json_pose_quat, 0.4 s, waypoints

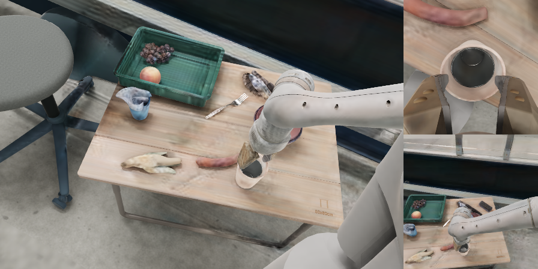R 396 18 115, 0 0 -100, 50 -87 0, 76. Camera -64 182 859, 57 -1 -82, 16 -98 12
{"arm": {"position": [0.396, 0.018, 0.115], "rotation": [0.001, -0.966, -0.258, 0.001], "gripper": 0.076}}

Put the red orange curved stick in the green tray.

{"arm": {"position": [0.396, 0.016, 0.150], "rotation": [0.000, -0.966, -0.259, 0.001], "gripper": 0.077}}
